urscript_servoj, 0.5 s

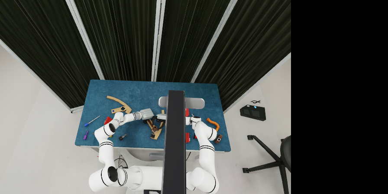R joints 71 -96 -19 -43 -113 58 94, 372 -23 84, -71 50 -50, 63 76 -13, 43, tips -9 70 134, -8 134 140, -15 90 84, -33 89 79, -52 94 76. L joints -67 -104 1 -37 122 40 -45, 438 32 19, -22 -13 -97, 55 -84 -1, 56, tips -7 56 137, -6 131 145, 5 84 87, 23 85 82, 42 91 79. Camera -11 51 1268, 48 1 -88, 4 -100 1
servoj([1.2331, -1.6801, -0.3283, -0.7471, -1.9763, 1.0115, 1.6392]) # right
rq_move(148) # right
set_thumb([-0.009, 0.070, 0.134]) # right
set_index([-0.008, 0.134, 0.140]) # right
set_middle([-0.015, 0.090, 0.084]) # right
set_ring([-0.033, 0.089, 0.079]) # right
set_little([-0.052, 0.094, 0.076]) # right
servoj([-1.1743, -1.8232, 0.0219, -0.6418, 2.1284, 0.6957, -0.7778]) # left
rq_move(117) # left
set_thumb([-0.007, 0.056, 0.137]) # left
set_index([-0.006, 0.131, 0.145]) # left
set_middle([0.005, 0.084, 0.087]) # left
set_ring([0.023, 0.085, 0.082]) # left
set_little([0.042, 0.091, 0.079]) # left

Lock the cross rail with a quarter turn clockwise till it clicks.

servoj([1.2331, -1.6798, -0.3161, -0.7880, -1.9644, 0.9887, 1.6011]) # right
rq_move(145) # right
set_thumb([-0.009, 0.071, 0.133]) # right
set_index([-0.008, 0.133, 0.140]) # right
servoj([-1.1659, -1.8606, 0.0285, -0.5921, 2.1329, 0.7189, -0.7882]) # left
rq_move(108) # left
set_index([-0.006, 0.130, 0.145]) # left
set_middle([0.006, 0.084, 0.087]) # left
